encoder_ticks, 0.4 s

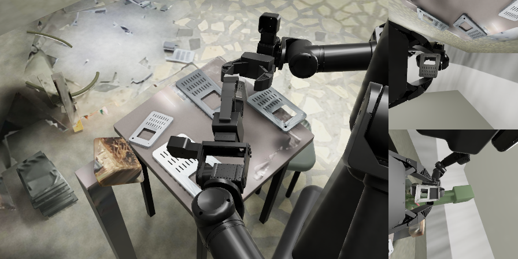R joints 1 -21 23 -94 -39 -10 73, 324 4 229, 0 94 35, 99 5 -12, 73. L joints 2 53 -30 -114 136 36 -9, 325 21 225, 32 -94 7, 19 13 97, 73. Camera 108 599 873, 30 -52 -80, -87 -49 0
2058,1807,2313,981,1603,1930,2881,73,2072,2651,1708,751,3599,2457,1942,73

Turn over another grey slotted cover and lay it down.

2097,1747,2277,954,1571,1988,2837,75,2074,2703,1737,718,3598,2409,2023,62
